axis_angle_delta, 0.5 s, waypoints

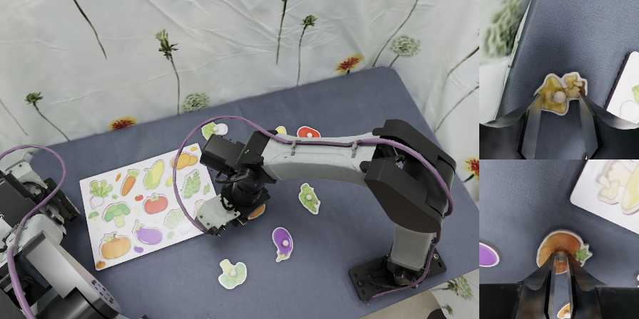R 231 7 23, -13 24 -96, 90 44 -1, 13. L 347 421 22, 59 21 -78, 34 -94 1, 43. Camera -13 106 822, 41 -13 -90, -31 -95 0

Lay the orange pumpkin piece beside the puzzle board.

right position: 0.2 0.0 0.1; rotation: 0.53 -0.48 -0.70 0.9; gripper: 0.0
left rotation: 0.93 0.37 -0.02 0.6; gripper: 4.4
